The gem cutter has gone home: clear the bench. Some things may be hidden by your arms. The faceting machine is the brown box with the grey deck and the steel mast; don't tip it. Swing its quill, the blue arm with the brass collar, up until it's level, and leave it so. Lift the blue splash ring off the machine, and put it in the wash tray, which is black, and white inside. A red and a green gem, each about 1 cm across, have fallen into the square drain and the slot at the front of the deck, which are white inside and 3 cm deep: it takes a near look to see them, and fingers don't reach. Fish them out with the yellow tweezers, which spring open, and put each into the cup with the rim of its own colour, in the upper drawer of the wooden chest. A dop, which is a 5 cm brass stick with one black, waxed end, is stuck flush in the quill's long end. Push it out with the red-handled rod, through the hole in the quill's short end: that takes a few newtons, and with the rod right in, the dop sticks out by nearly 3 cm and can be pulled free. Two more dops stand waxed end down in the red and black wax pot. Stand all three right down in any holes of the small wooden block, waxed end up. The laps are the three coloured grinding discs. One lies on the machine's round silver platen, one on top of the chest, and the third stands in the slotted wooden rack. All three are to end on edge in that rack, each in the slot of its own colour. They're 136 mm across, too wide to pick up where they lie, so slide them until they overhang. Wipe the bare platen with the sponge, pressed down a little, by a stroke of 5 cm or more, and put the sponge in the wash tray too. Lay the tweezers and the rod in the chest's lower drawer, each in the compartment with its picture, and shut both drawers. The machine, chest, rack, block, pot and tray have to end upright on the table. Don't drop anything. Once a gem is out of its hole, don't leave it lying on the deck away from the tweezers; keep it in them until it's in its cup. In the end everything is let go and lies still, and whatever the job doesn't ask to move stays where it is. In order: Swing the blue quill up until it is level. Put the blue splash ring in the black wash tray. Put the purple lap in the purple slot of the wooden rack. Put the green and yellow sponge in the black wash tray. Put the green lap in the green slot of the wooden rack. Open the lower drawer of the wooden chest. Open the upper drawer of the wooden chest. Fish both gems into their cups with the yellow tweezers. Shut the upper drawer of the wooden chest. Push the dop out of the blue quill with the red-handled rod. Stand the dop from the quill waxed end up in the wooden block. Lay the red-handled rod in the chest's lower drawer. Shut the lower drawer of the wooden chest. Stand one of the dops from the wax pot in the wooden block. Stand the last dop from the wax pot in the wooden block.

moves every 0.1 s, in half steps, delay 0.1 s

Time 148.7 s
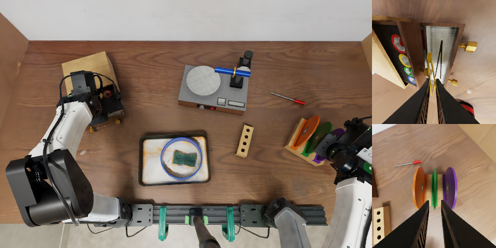C570 R617663293533580550584499446022 L417681326468590529534540415012

L505544478487502500500
L506544479487502500500
L505536482487502500500
L503520492494502501500
L503506496
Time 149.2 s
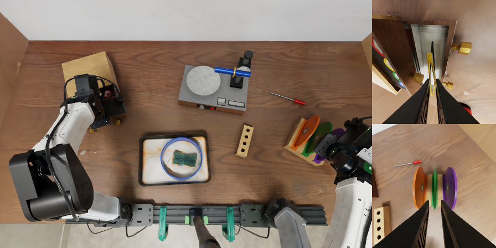C570 R617663293533580550584499446022 L418686324468592524534535413012

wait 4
L496498506
L495498512
L489498523
L485496534
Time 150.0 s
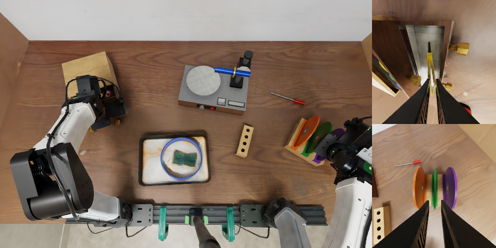C570 R617663293533580550584499446022 L418687323468592524533534412012

L479490548
L475482557506500499500
L475484557
L475484557
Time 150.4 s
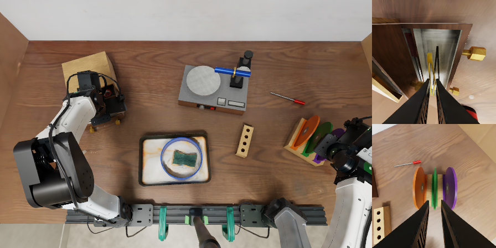C570 R617663293533580550584499446022 L417689328468592522532532411012

L472482556506500499500
L472480552507500501500
L474480546507500501500
L476480545509498500500
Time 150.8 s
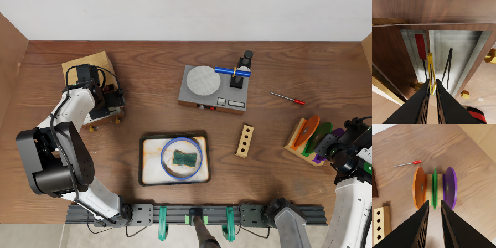C570 R617663293533580550584499446022 L415689334468592522531532410012

L476480543508498498500
L476480543508498498500
L476480538508498498500
L479482535508498498500
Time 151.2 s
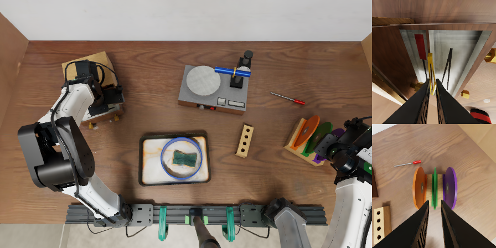C570 R617663293533580550584499446022 L414689337468592521530531410012

L481482529508498498500
L482482527508498498500
L483482524508498498500
L482482522508498498500
